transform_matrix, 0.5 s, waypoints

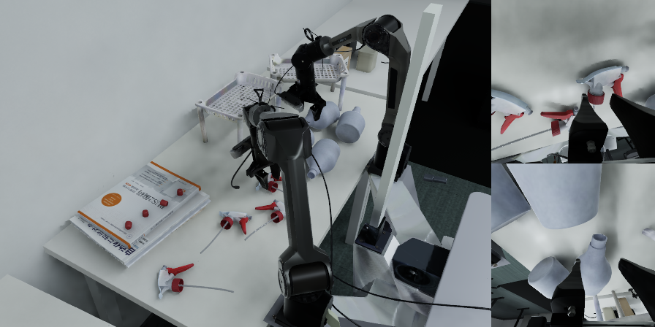R 293 -366 83, -7 -23 -97, 95 -33 0, 65. L 258 -38 40, -15 -6 -99, -23 -97 9, 40. Camera -174 795 834, 41 -67 -62, -85 -52 0
right matrix: 0.316 0.946 -0.075 0.293 0.917 -0.325 -0.231 -0.366 -0.243 0.005 -0.970 0.083; gripper: 0.065
left matrix: 0.961 -0.234 -0.148 0.258 -0.244 -0.968 -0.058 -0.038 -0.130 0.092 -0.987 0.040; gripper: 0.040

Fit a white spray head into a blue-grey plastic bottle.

right matrix: 0.321 0.944 -0.069 0.294 0.917 -0.328 -0.228 -0.365 -0.238 0.010 -0.971 0.060; gripper: 0.064
left matrix: 0.958 -0.232 -0.167 0.254 -0.240 -0.970 -0.029 -0.040 -0.156 0.068 -0.986 0.025; gripper: 0.039
